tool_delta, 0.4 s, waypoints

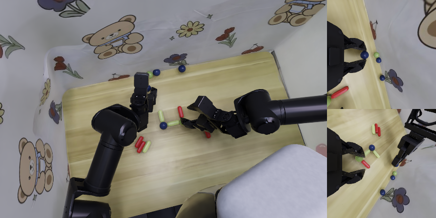R 94 892 182, -52 79 32, 53 1 85, 47. L -68 892 289, 5 77 64, 100 1 -8, 34. Camera 956, 0 98 22, 100 0 0

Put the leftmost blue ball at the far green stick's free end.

R525550510499501499501 L473533476503500496466
